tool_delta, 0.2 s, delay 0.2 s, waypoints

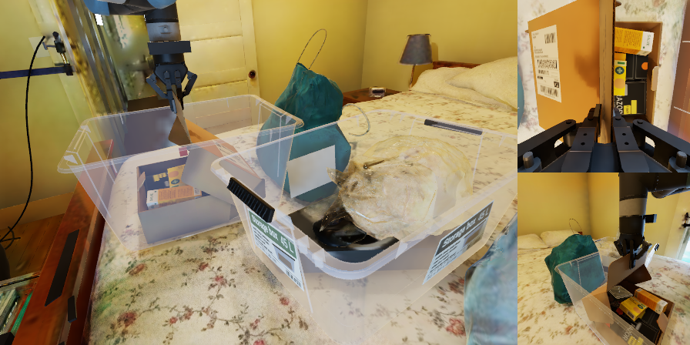R -236 178 748, -5 100 -3, -93 -6 -37, 8. Camera 498, -4 47 88, 100 9 0

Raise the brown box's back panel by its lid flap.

R500532505509500500500
